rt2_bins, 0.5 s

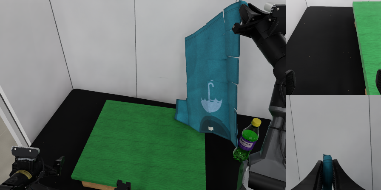R 385 -248 655, 86 42 29, 46 -89 -8, 11. L 107 316 204, 86 6 -51, 6 -100 -2, 101. Camera -265 -93 877, 74 15 -66, 19 -98 0

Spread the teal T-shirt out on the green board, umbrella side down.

0 129 114 135 130 122 117 255 128 128 128 128 128 128 0
